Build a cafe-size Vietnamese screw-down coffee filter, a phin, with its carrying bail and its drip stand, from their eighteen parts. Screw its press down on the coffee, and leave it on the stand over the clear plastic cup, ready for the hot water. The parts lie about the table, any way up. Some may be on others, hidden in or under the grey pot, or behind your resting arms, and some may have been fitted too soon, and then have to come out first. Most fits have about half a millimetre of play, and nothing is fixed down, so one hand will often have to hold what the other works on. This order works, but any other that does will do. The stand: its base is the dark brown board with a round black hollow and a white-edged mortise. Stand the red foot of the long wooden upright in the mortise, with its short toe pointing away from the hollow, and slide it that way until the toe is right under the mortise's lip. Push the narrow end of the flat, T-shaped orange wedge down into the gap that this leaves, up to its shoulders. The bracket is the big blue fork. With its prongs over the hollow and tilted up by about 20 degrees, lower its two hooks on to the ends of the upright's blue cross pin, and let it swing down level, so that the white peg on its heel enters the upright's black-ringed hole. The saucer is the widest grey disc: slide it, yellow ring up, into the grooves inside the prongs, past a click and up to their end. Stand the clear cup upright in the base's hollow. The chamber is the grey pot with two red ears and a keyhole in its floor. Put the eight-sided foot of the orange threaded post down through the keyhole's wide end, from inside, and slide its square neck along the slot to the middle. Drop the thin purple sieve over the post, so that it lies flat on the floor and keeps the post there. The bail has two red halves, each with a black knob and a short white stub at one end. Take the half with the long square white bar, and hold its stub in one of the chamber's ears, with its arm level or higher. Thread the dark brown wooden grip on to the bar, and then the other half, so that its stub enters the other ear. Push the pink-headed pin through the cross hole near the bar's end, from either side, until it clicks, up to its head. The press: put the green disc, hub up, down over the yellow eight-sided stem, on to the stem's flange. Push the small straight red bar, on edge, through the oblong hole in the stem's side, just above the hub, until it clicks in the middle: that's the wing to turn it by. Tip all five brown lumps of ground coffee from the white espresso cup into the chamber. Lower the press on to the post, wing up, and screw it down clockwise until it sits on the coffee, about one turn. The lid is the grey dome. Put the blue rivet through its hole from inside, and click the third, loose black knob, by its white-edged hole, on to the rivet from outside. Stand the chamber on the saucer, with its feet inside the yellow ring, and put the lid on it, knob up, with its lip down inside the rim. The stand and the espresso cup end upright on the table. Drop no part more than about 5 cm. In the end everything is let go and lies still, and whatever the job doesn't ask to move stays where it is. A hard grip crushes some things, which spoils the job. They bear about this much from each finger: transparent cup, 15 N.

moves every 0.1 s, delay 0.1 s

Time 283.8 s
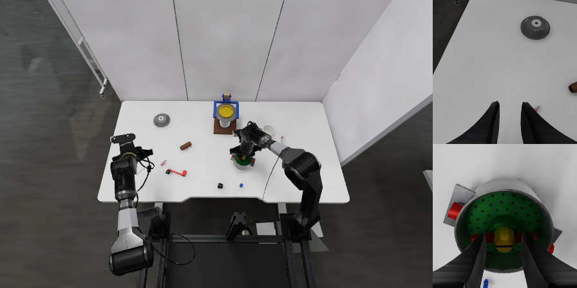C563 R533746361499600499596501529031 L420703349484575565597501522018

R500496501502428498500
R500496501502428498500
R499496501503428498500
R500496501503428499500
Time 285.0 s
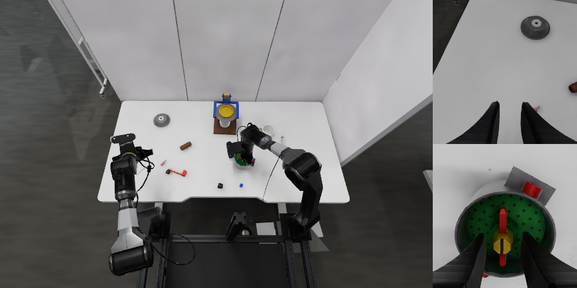C563 R534747360499600499487501599031 L420703349484575565597501522018

R500503501
R500503501
hold
hold
hold
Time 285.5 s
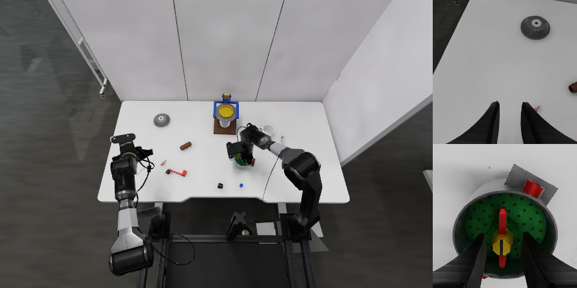C563 R534748360501600499487501599031 L420703349484575565597501522018

R499499500500500500469
R499499500500500500469
R499499500500500500482
R500499500500500500482
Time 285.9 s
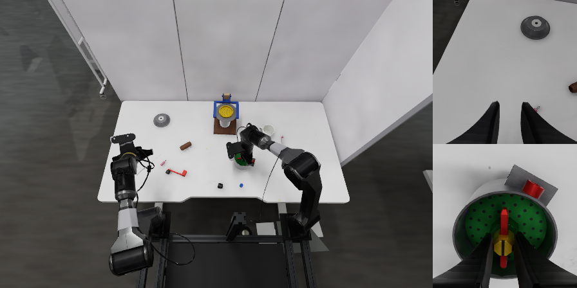C563 R534748360501600499486501599018 L420703349484575565597501522018

R500499500500500500482
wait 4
R499500501500522501490
R499500501500545501490
R499500501500563501490
R500501501500569501490
R500500501500571501490
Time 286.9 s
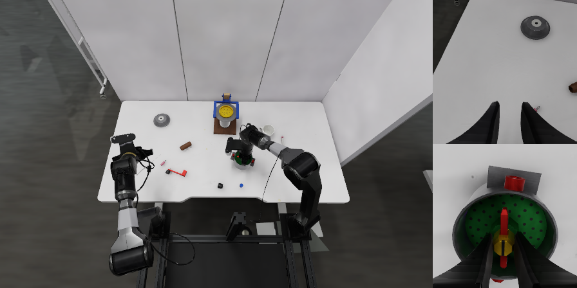C563 R533748360501600500540500592018 L420703349484575565597501522018

R500500500500571502490
R501500500499571502490
R501501500499571502490
R501501500499572502490
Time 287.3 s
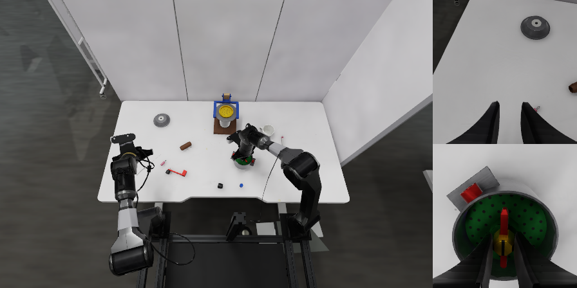C563 R533748361501600501592499538018 L420703349484575565597501522018

R500501499499572502490
R500501499499572502490
R500501499498572502490
R501501500498572502490
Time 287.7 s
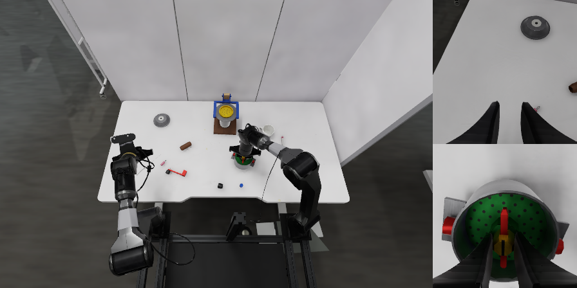C563 R533748361501600501593499462018 L420703349484575565597501522018

R501501500498572502490
R500501499499572502490
R500502499499572502490
R500501499499550502490
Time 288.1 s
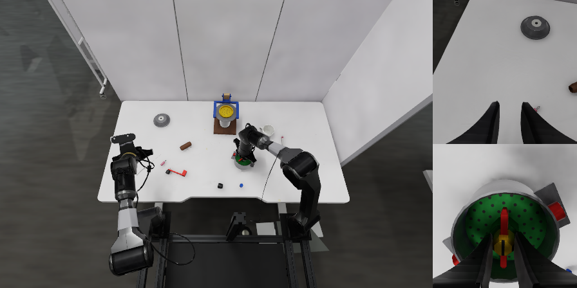C563 R533749362502600501540500408018 L420703349484575565597501522018

R501502499499528502490
R500502498499510501490
R500502498499504501490
R500500500500500500490
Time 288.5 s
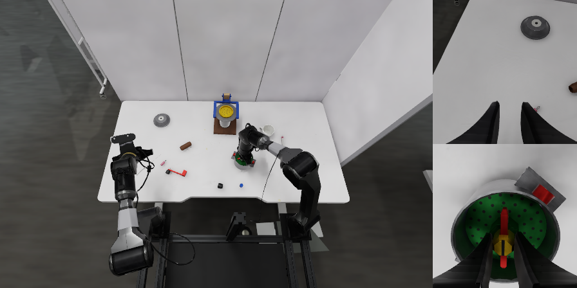C563 R534749362502600501519500402018 L420703349484575565597501522018

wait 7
R500500500500501500515
R500500499500501500515
R499500499500501500513
hold
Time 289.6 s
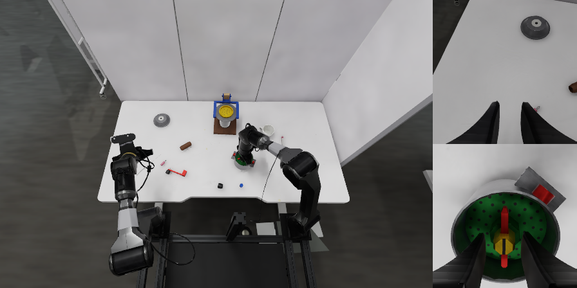C563 R533749362502600501519500402032 L420703349484575565597501522018

hold
hold
hold
hold
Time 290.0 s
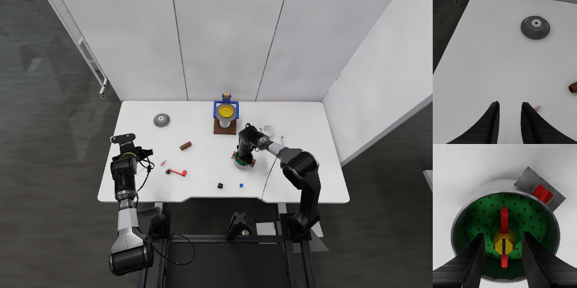C563 R534749362502600501518500402032 L420703349484575565597501522018

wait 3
R503494499499500501500
R505488498498501502500
R504489498498501502500
R503490499
R501493499499477500500
R500494499500454500500
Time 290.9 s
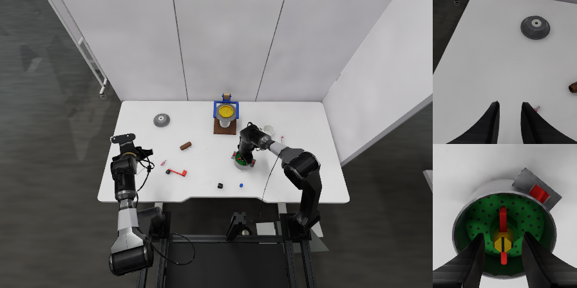C563 R534747362500600500521500402032 L420703349484575565597501522018

R501495498500436499500
R501496498500431499500
R501496498500429499500
R501496499501429499500
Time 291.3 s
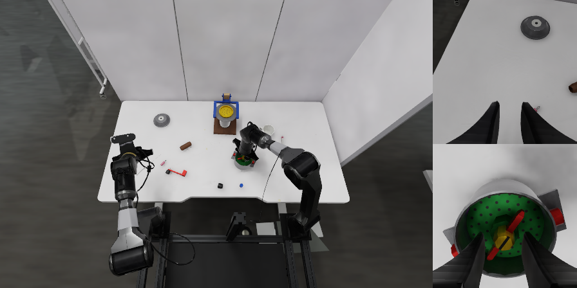C563 R533747361500600499580500440032 L420703349484575565597501522018

R501496499501429499500
R502496500501429498500
R502496500502428498500
R503496500502428498500
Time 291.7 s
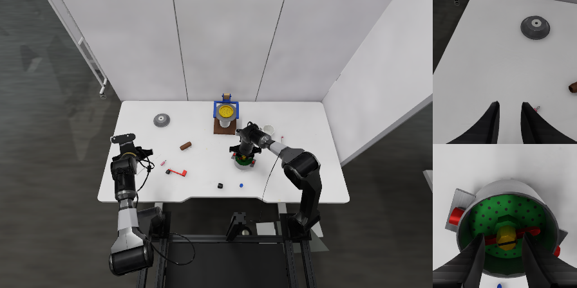C563 R533747361499600499599501513032 L420703349484575565597501522018

R502496500502428498500
R502496500502428498500
R502496500502428498500
R501496500502428499500
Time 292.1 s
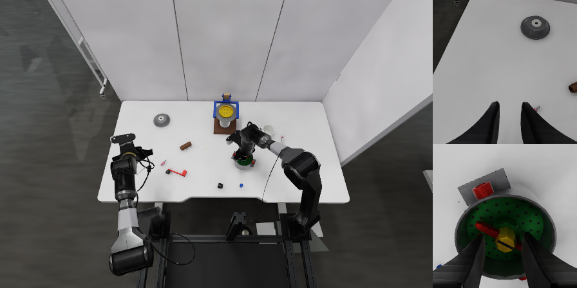C563 R533747361499600498561502579032 L420703349484575565597501522018

R502496500502428499500
R503496500503428499500
R503502501503451499500
R502508501502473499500
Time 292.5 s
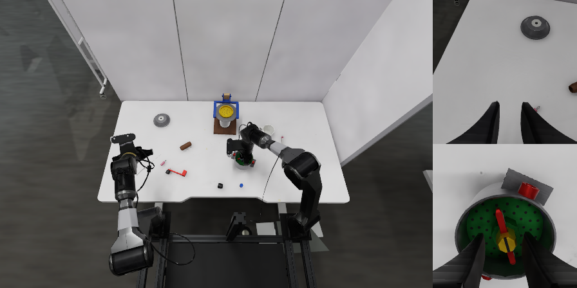C563 R534747360499600498491502600032 L420703349484575565597501522018

R502507501501491499500
R502504501501496499500
R503504500
R503503499
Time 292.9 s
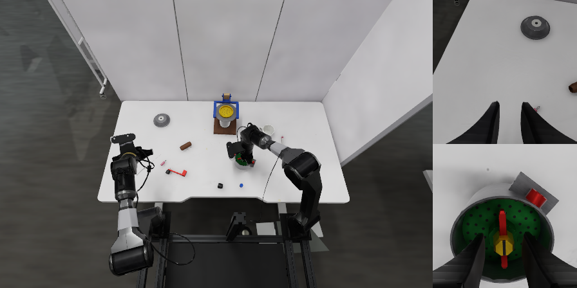C563 R534748361499600500485500599032 L420703349484575565597501522018

R503503499
R503503499
R502502499
hold
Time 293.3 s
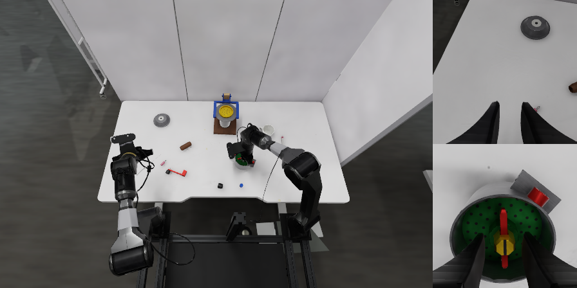C563 R534748361500600500484500599032 L420703349484575565597501522018

hold
R500500500500500500467
R500500500500500500467
R500500500500500500481
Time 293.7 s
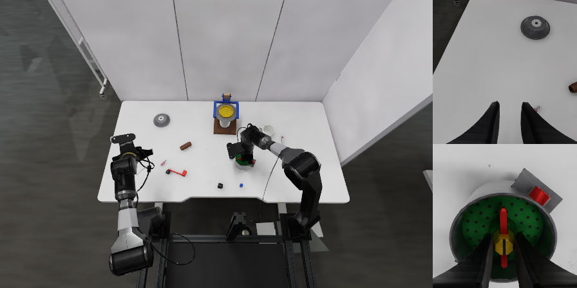C563 R534748361500600500483500599018 L420703349484575565597501522018

R500500499500500500483
R500500499500500500482
R500500500500500500482
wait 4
R500500499499523501490
R500500500499545501490
R500500500499564501490
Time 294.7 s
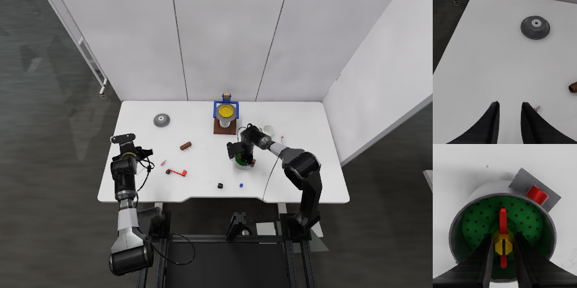C563 R534749361500600500501500600018 L420703349484575565597501522018

R500500499499570501490
R500501500499572501490
R499501500499572502490
R499500500499572502490
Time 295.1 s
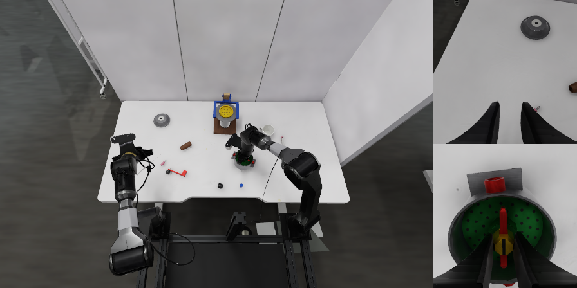C563 R534749361501600501570499572018 L420703349484575565597501522018

R500500500498573502490
R500501500498573502490
R500501500498573502490
R499501500498573502490
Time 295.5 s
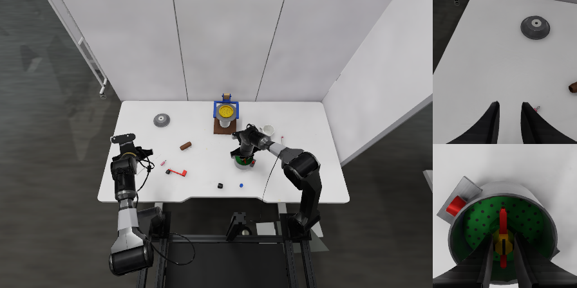C563 R534749361501600501600499502018 L420703349484575565597501522018

R499501500498573502490
R498501500498573502490
R497501500498574503490
R497502500498574503490
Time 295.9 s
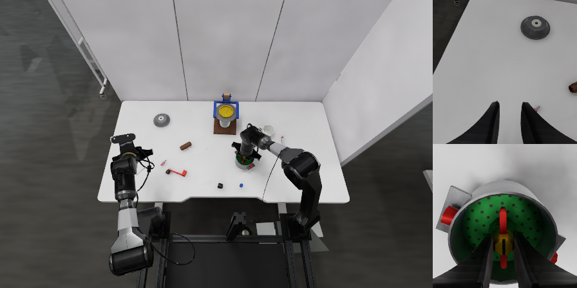C563 R535749361502600501572499431018 L420703349484575565597501522018

R500500500500500500490
R500500500500500500490
R500500500500490500490
hold
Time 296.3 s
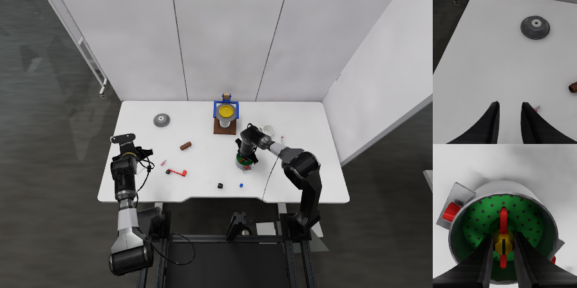C563 R536749361502600500557499418018 L420703349484575565597501522018

hold
hold
hold
hold
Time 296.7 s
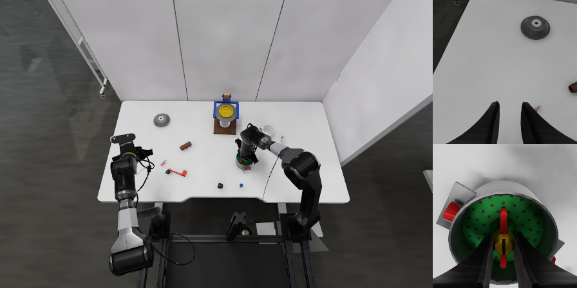C563 R536749361502600500557499418018 L420703349484575565597501522018

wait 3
R499500500500501500515
R499500500500500500515
R499500500500500500513
hold
hold
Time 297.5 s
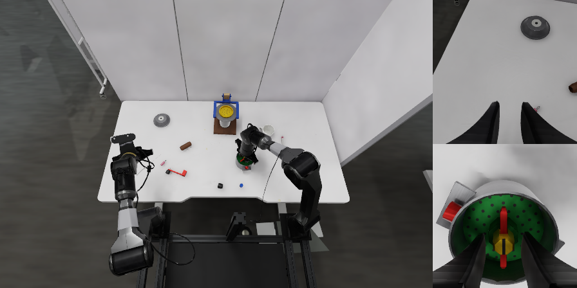C563 R535749361502600500557499418032 L420703349484575565597501522018

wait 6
R500488500
R499475500
R515467506501506499500
R531461511503511498500
R553470517505518496500
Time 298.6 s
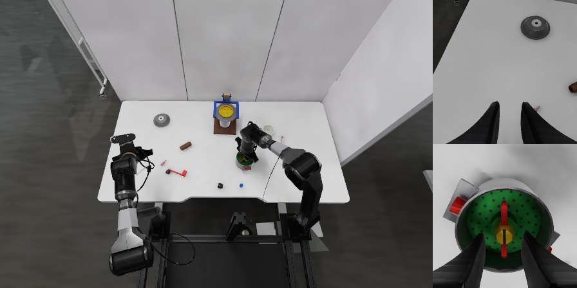C563 R537743362502600500553499415032 L420703349484575565597501522018

R570479522506523494500
R580489519506526492500
R584496514506527491500
R584501508505527491500
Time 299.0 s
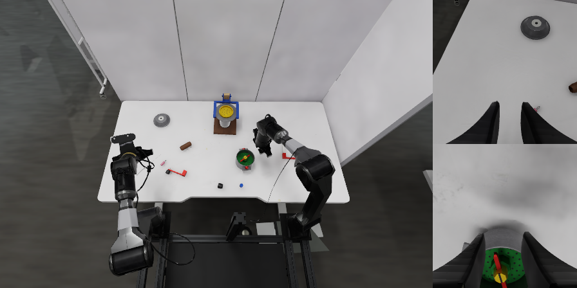C563 R560738368510599503528500404032 L420703349484575565597501522018

R583503505506526491500
R578510501503524491500
R572516497500522490500
R554525495497516492500
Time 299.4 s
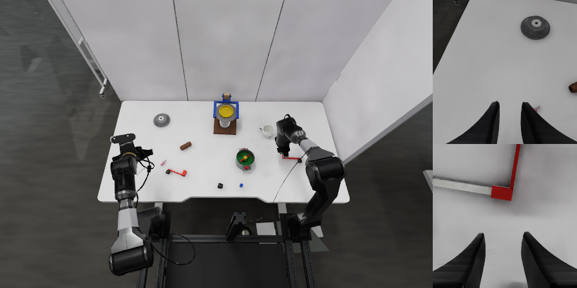C563 R585741368520598502500502400032 L420703349484575565597501522018

R538533494493511493500
R524533495494505496500
R516528496496502497500
R510516498
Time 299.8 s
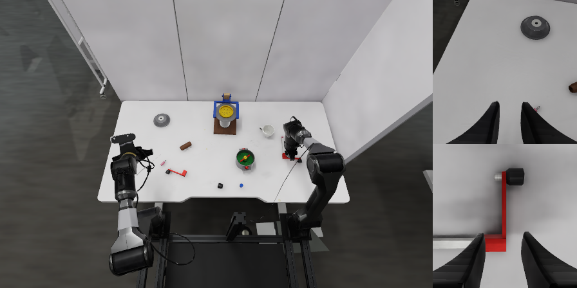C563 R593752367524597494491496401032 L420703349484575565597501522018

R508507499
R506502499
R506501498
R506501498
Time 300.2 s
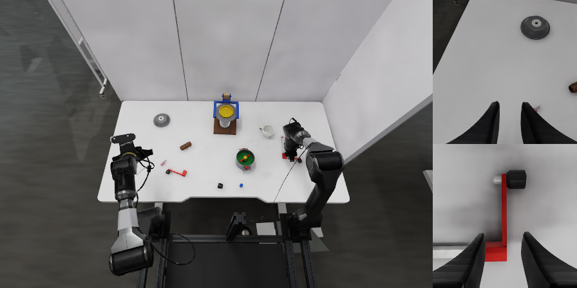C563 R594753367524597494490496401032 L420703349484575565597501522018

R506501498
R505500498
R503500499
hold
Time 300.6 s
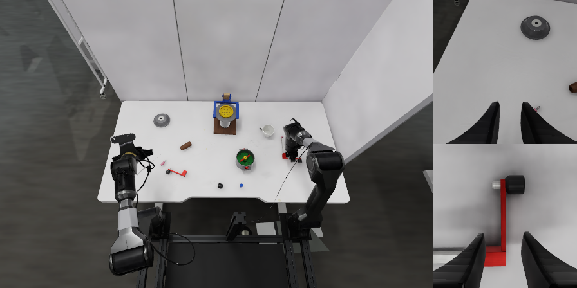C563 R595753366525597494490496401032 L420703349484575565597501522018

hold
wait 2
R503509499500500500491
R505518498500500500491
R506522499500500500494
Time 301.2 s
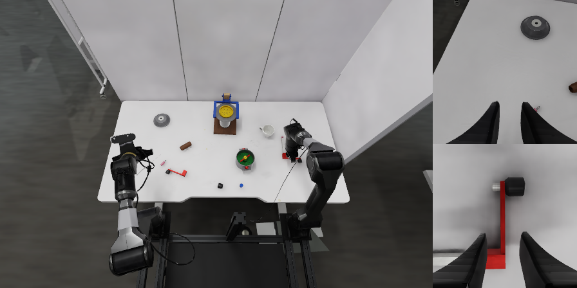C563 R596755366526596494490496401024 L420703349484575565597501522018

R506522499
R504514501
R502507501
R500503501
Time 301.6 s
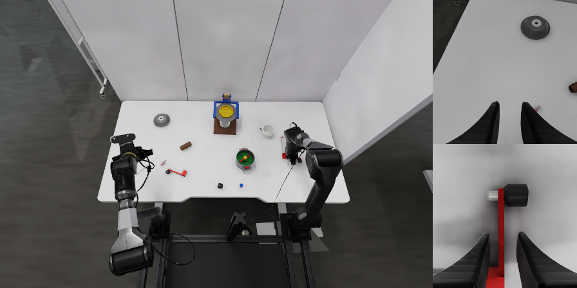C563 R598761366526596494491496401023 L420703349484575565597501522018

hold
R500501500500500500477
R500501500500500500477
R500500500500500500490
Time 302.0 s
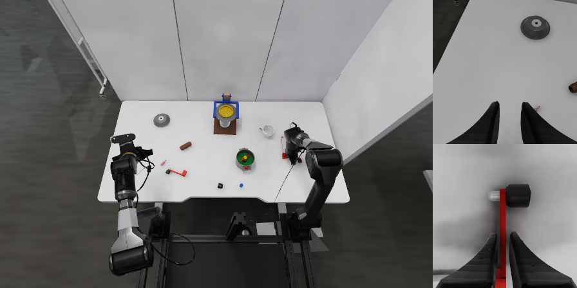C563 R598761366526596494491496401005 L420703349484575565597501522018

R500500500
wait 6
R499487500
R498473500
R495451503504493501496
R491431508508486503496
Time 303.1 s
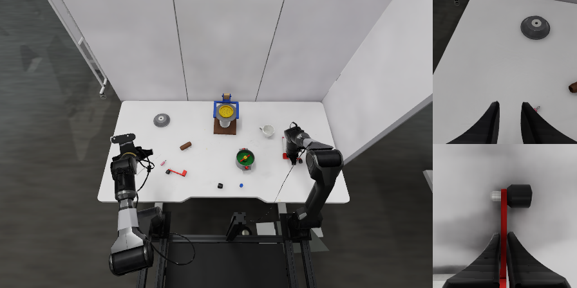C563 R598756365526596493491495400005 L420703349484575565597501522018

R482427515510471504496
R475432518510460504496
R470449518505450503496
R467462518501446501496
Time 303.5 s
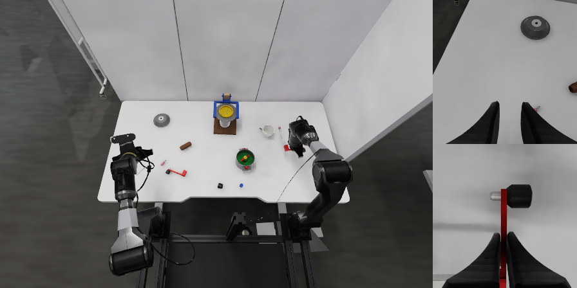C563 R593737370522597511528505404005 L420703349484575565597501522018

R466473517498444499495
R465477516498444498496
R464481516498443497495
R463484515497443497495
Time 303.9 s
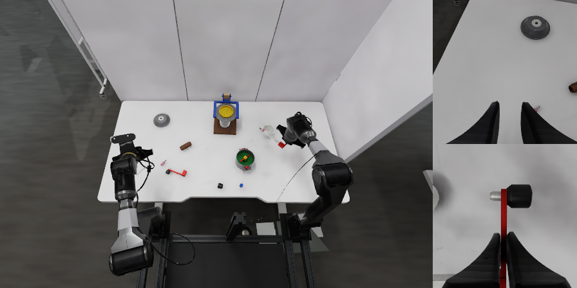C563 R583731376514597519579500438005 L420703349484575565597501522018

R463487514497443496496
R462490513497444496495
R462491512498444496495
R461491511498443496495
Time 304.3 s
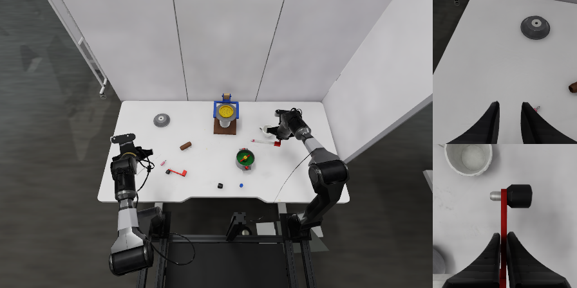C563 R573729379507598520600494496005 L420703349484575565597501522018

R461492509499443496495
R460493508499443496495
R460495507499443497495
R460497506499443497495
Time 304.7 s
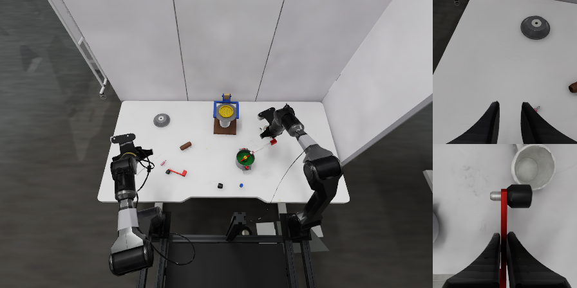C563 R563729382500598518582490556005 L420703349484575565597501522018

R460500505499443497495
R459503504499443497495
R461517503497446497495
R463528501494449498495
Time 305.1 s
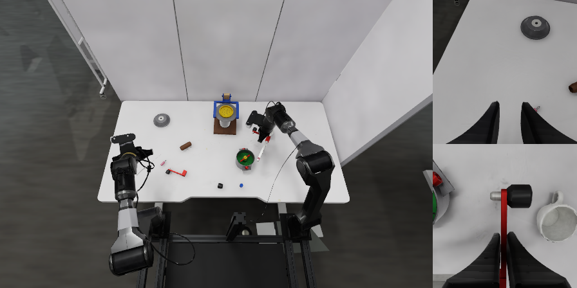C563 R552733384494599513534490594005 L420703349484575565597501522018

R471537496492460498495
R477539492492470499495
R484527488495483500495
R489515486498491502495
